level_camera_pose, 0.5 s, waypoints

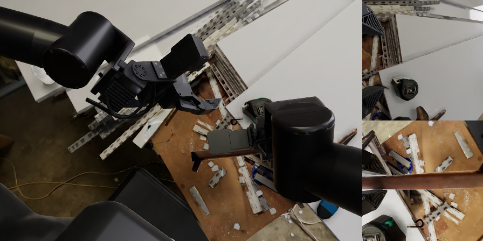R 207 729 101, 16 99 1, -8 0 100, 25. L 67 649 240, 65 71 27, 38 0 -93, 84. Camera 943, 0 97 23, 100 0 0
R552682275516599501492500600025 L517662310565571527538500407084

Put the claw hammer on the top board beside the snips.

R570682285516599506463500593000
